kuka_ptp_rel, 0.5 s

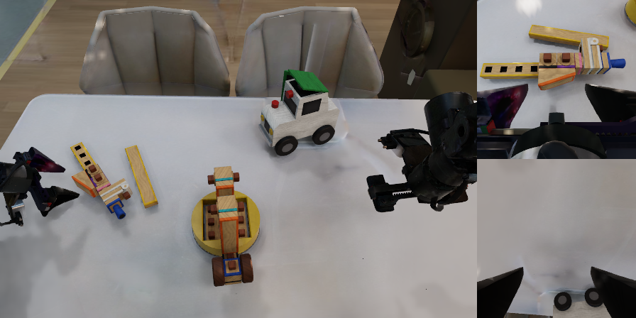R joints -10 96 46 -22 -2 -10, 314 -295 175, 25 0 -97, -2 100 0, 77. L joints 22 159 113 -36 45 -99, 510 350 71, 37 -60 -71, -86 -51 -1, 83. Camera 5 27 702, 64 -7 -76, -11 -99 0

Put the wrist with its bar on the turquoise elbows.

R: PTP_REL {A1 0.02, A2 -0.10, A3 0.00, A4 -0.09, A5 0.00, A6 0.00}
R: GRIP(78.2)
L: PTP_REL {A1 -0.07, A2 0.03, A3 0.10, A4 0.02, A5 -0.01, A6 -0.11}
L: GRIP(84.0)
